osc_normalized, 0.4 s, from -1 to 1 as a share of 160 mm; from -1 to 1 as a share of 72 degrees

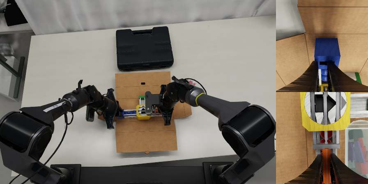R 263 -83 52, 1 18 -98, 100 3 1, 9. L 252 90 52, 0 -42 -91, 100 4 -2, 11. Camera -2 1 868, 39 1 -92, -1 -100 -2

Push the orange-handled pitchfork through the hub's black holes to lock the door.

[0.005, 0.130, 0.009, 0.006, -0.009, -0.004, 1.00, 0.000, 0.000, 0.000, -0.005, 0.001, 0.000, 0.80]
